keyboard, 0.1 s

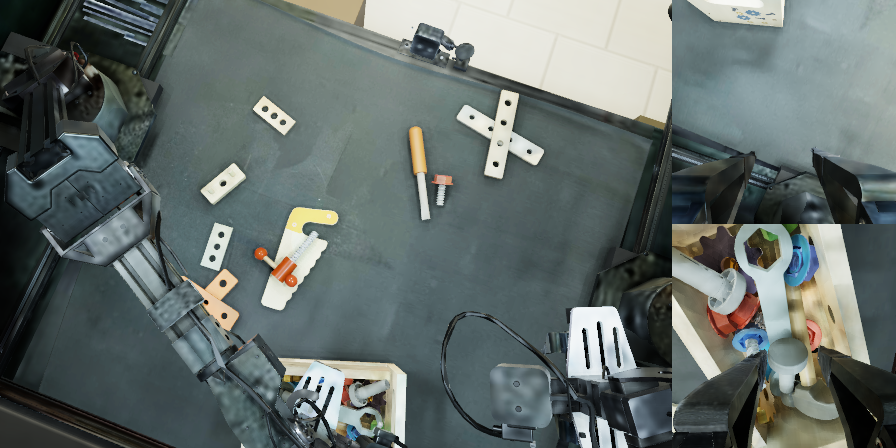R -33 706 -134, 11 99 -6, -38 -1 -93, 37. L 240 570 -67, -9 100 0, -3 -1 100, 47. Camera 779, 0 98 18, 100 0 0

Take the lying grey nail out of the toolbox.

-
